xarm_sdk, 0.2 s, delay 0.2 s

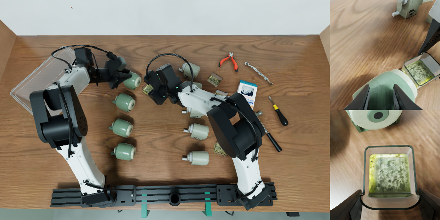R 431 90 31, 37 52 -77, 80 -59 -2, 54. L 488 199 90, 36 -78 -51, -90 -43 2, 24. Camera 57 31 795, 35 1 -94, 0 -100 -1
right.set_servo_cartesian([431.1, 90.4, 31.5, -178.5, -39.4, 52.5])
right.set_gripper_position(498)
left.set_servo_cartesian([488.2, 199.2, 90.1, 177.5, -59.1, -62.2])
left.set_gripper_position(223)

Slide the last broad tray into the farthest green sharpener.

right.set_servo_cartesian([433.7, 91.0, 33.6, -178.7, -39.7, 52.2])
right.set_gripper_position(395)
left.set_servo_cartesian([482.0, 205.7, 61.6, 174.4, -54.5, -58.1])
left.set_gripper_position(226)
